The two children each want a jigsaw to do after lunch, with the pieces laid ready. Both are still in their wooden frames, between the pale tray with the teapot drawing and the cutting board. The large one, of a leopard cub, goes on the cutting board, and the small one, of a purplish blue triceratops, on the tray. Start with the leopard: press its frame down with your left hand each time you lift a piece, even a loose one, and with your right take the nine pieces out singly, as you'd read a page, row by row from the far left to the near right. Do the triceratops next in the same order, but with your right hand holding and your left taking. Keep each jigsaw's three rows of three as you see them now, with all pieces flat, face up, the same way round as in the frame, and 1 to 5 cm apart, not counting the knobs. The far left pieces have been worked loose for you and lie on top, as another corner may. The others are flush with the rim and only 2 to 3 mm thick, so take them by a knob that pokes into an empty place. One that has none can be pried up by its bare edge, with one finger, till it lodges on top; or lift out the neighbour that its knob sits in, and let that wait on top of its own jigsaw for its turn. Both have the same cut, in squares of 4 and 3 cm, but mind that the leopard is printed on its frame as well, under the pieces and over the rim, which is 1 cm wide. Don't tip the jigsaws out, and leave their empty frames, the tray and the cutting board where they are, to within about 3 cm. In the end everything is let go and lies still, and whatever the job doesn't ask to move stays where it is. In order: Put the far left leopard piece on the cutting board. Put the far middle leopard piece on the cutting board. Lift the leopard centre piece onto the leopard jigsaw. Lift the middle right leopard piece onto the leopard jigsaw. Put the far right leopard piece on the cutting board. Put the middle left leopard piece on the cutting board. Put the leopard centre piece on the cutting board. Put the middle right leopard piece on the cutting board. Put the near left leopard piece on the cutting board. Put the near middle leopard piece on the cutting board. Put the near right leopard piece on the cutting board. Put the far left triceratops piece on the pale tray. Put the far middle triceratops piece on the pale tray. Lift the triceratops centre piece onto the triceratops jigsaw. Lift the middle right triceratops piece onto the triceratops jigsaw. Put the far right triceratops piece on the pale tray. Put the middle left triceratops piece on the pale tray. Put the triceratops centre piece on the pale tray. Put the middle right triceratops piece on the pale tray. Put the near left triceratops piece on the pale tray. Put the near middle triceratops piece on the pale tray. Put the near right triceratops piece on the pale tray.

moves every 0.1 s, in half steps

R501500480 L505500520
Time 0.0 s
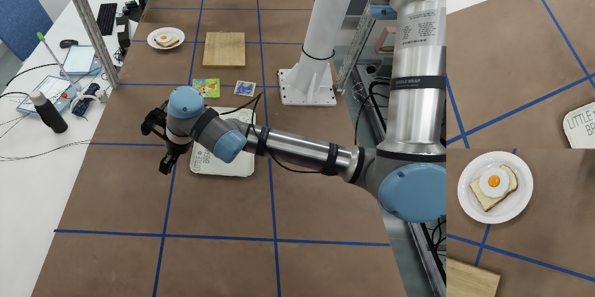C554 R461683673484598487474509596087 L462682371476596514543497590087

R501500460 L509500538502504502500
R503500418 L516500580504508504500
R502498382502500498500 L526500615506512506500
R505498338 L535498657508518508500
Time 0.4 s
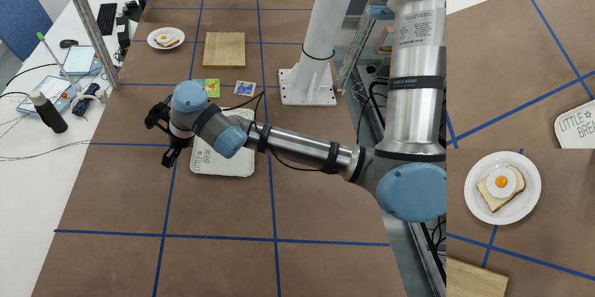C554 R462683665484598487474509596087 L463682378475596516546497589087

R508498304504500496500 L542498691510522508500
R509498280 L549498715512528510500
R511498266504500494500 L553500728514532512500
R510498260504500494500 L553502736514536514460
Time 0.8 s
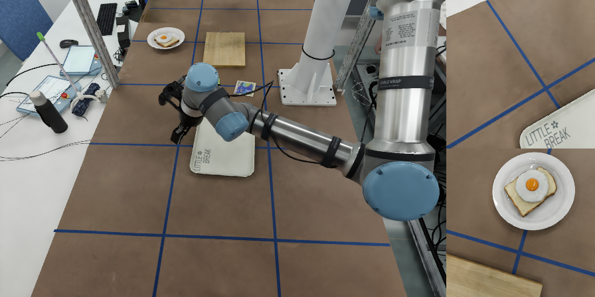C554 R462683640486598488474508596087 L469682403474594523555495583087

R512498255506502494500 L556504740516538515460
R512500253506502494465 L556508742519542517460
R512502253506502494465 L556512744521544517490
R512506253506500492465 L556518742521546517460
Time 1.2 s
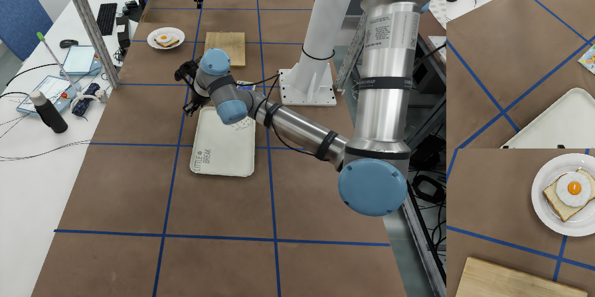C554 R463683611489599491475506597083 L475683431473590534569494572050

R512512253506500492490 L558524742521546517460
R512518255506500492474 L558534740521546517460
R512522255508502492490 L558542740521546517460
R512532255508502492500 L555556734521546517468
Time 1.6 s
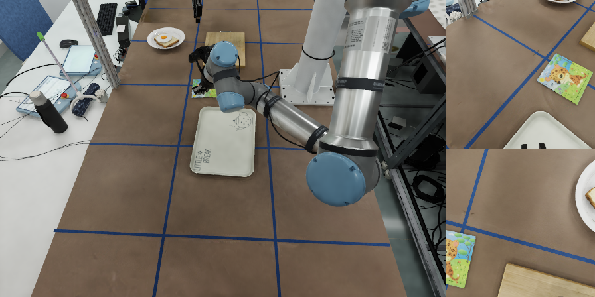C554 R464686582492599493476504597052 L481687460474585547582494557011

R512538257508502492500 L555566732521544517484
R512552259506502492500 L553586724519542517492
R515562261506500492500 L553600716518540515493
R513580267506500494500 L548626701516538515500
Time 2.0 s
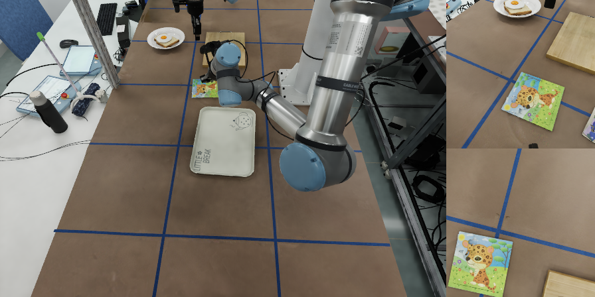C554 R466692553496600497476502597053 L487697487478579558591496541000

R513594273506500494500 L546648685516534513500
R511620292504500494500 L537666651514530512500
R512642306504500494500 L532680621512526510500
R509662340 L523668583508520508500
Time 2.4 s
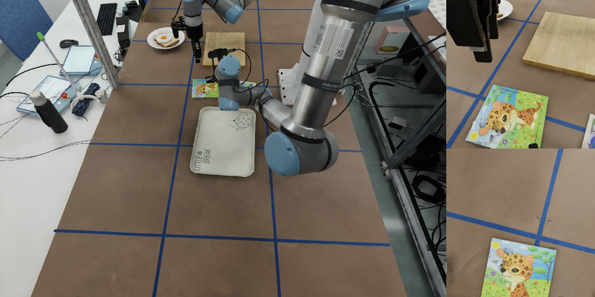C554 R467706528499600499476501597053 L492716507482574565596499528000

R508676372504500496500 L516652554506516506500
R507664412 L511608532504510504500
R506650442 L506568516502506502500
R505606466 L504536508
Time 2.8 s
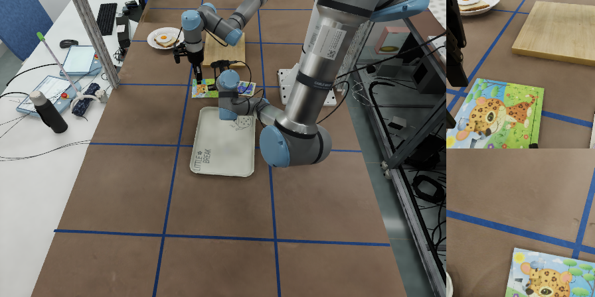C554 R467726515500600500477500597053 L493730511484572567597500523000

R503568480 L502518504
R502536488 L502508502
R500516492 L502504502
R500506494
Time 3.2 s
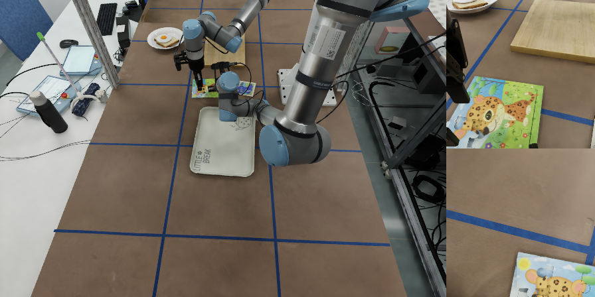C554 R468732514500600500477500597053 L493732512484572567597500523000

R500500496
hold
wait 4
R490504500 L502510504
R478508499 L504522508
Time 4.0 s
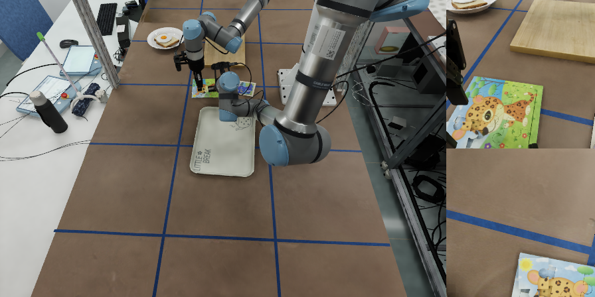C554 R468732513500600500476500597053 L493732512484572567597500523000

R470530499 L504540510
R466550501500502500500 L504558508
R470556503 L502558506
R478558505 L500554504
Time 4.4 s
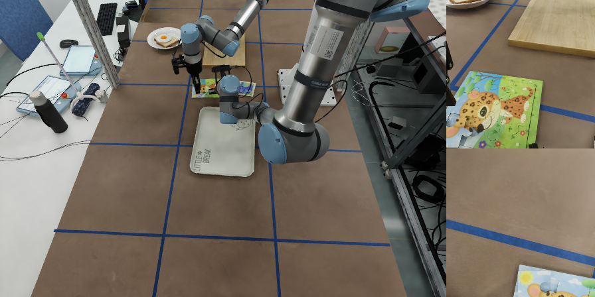C554 R465737513500600500477500597053 L494738513484572567597500523000

R486544504 L500542502
R492530504 L500532500
R496518502 L500522500
R500510502 L500516500
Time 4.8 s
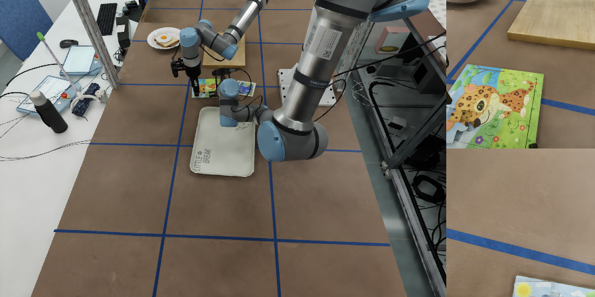C554 R463741513500600500477500597053 L494742513484572567597500523000

R500506502 L500510500
L500508500
L500504500
hold
